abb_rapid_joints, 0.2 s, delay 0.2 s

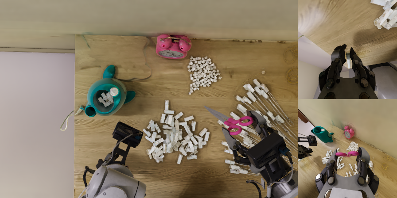R joints -74 -67 74 -109 -61 -11 46, 509 -111 219, 73 51 -46, 56 -83 -2, 61. L joints 44 -61 -30 -87 40 22 -86, 366 154 45, -5 2 -100, -42 -91 1, 10. Camera 612 150 949, -7 -9 -99, 1 -100 9
T_ROB_R: MoveAbsJ [-74.1,-67.3,74.2,-108.7,-60.7,-10.8,46.3], vmax, fine, tool0;
T_ROB_R: g_MoveTo 60.7;
T_ROB_L: MoveAbsJ [44.0,-61.4,-29.6,-86.6,40.4,21.5,-86.5], vmax, fine, tool0;
T_ROB_L: g_MoveTo 9.6;

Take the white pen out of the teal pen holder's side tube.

T_ROB_R: g_MoveTo 19.9;
T_ROB_L: MoveAbsJ [43.1,-63.5,-25.7,-79.9,38.5,19.9,-82.5], vmax, fine, tool0;
T_ROB_L: g_MoveTo 0.0;
